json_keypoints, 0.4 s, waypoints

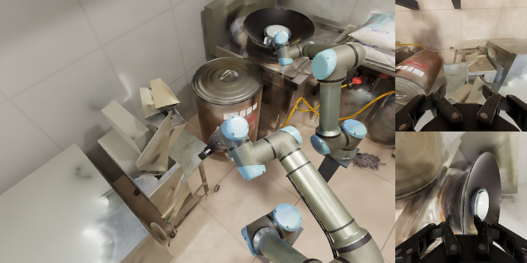R 690 -625 983, 44 -62 -65, 27 -60 76, 57. L 377 357 1129, 48 -2 -88, 3 100 -1, 87. Camera -48 706 1952, 51 -36 -78, -70 -70 -13
{"right": {"points": [636.7, -550.5, 1061.1, 679.3, -601.9, 954.2, 699.9, -648.0, 1012.4]}, "left": {"points": [318.9, 359.1, 1234.3, 378.4, 410.3, 1128.8, 375.2, 303.2, 1129.5]}}

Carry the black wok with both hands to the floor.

{"right": {"points": [662.2, -585.4, 1023.3, 704.9, -636.7, 916.3, 725.4, -683.0, 974.7]}}
